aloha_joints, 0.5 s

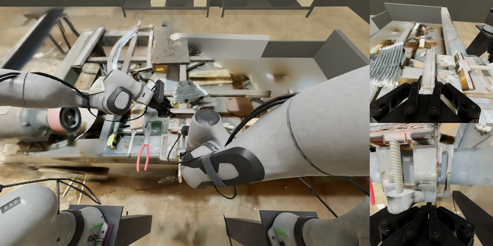R joints 57 14 -3 -145 20 159 34, 264 -21 31, -7 8 -99, 3 -100 -8, 1. L joints 47 66 -62 -125 33 161 60, 527 84 60, -1 -70 -72, -100 -4 5, 37. Camera 66 2 715, 51 2 -86, 2 -100 -1
[0.823, 1.146, -1.085, -2.178, 0.572, 2.812, 1.041, 0.42, 1.003, 0.252, -0.044, -2.528, 0.353, 2.782, 0.586, 0.01]

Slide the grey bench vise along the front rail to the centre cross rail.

[0.784, 1.184, -1.086, -2.066, 0.561, 2.766, 1.060, 0.00, 0.955, 0.312, -0.078, -2.428, 0.340, 2.748, 0.535, 0.01]
